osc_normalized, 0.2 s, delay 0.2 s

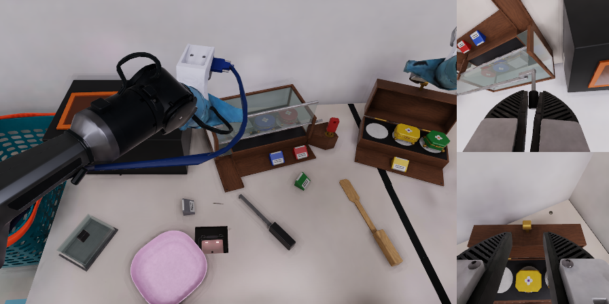R 518 -494 322, 66 -31 -68, -42 -91 1, 40. L 416 28 347, 66 -21 -72, 30 96 0, 12. Camera -15 15 752, 63 -4 -77, -6 -100 0

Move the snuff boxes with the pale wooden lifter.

[0.000, 0.000, 0.000, 0.000, 0.000, 0.000, 0.16, 0.005, 0.004, 0.000, 0.000, 0.000, 0.000, 1.00]
